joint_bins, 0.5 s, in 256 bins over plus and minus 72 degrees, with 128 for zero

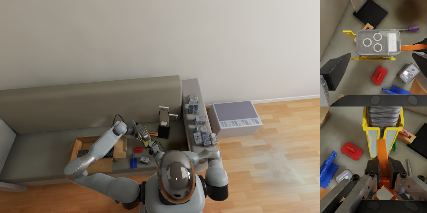R joints -24 71 -56 106 81 -22 70, 403 120 177, 61 28 -74, 41 -91 0, 14. L joints -5 -28 49 -100 -42 41 40, 486 184 267, 20 -44 -87, -91 -41 0, 98. Camera -102 50 1534, 56 -3 -83, -9 -100 -3

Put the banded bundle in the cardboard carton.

128 128 128 128 128 128 128 0 93 111 178 136 101 126 106 254
